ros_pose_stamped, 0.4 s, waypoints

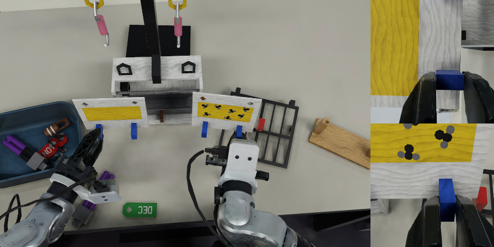R 295 -113 119, 93 -19 -30, -19 -98 2, 10. L 309 153 130, 90 -44 -9, -8 3 -100, 18. Camera 64 3 709, 41 -2 -91, -6 -100 0
right_pose: {position: {x: 0.2948, y: -0.1132, z: 0.1192}, orientation: {x: 0.804, y: -0.072, z: 0.586, w: 0.067}}
right_gripper: {position: 0.0099}
left_pose: {position: {x: 0.3093, y: 0.1528, z: 0.1296}, orientation: {x: -0.394, y: 0.623, z: -0.574, w: 0.356}}
left_gripper: {position: 0.0178}

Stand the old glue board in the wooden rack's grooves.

right_pose: {position: {x: 0.2857, y: -0.2276, z: 0.1267}, orientation: {x: 0.782, y: -0.126, z: 0.599, w: 0.115}}
right_gripper: {position: 0.0000}
left_pose: {position: {x: 0.3187, y: 0.0750, z: 0.0814}, orientation: {x: -0.460, y: 0.659, z: -0.527, w: 0.277}}
left_gripper: {position: 0.0000}
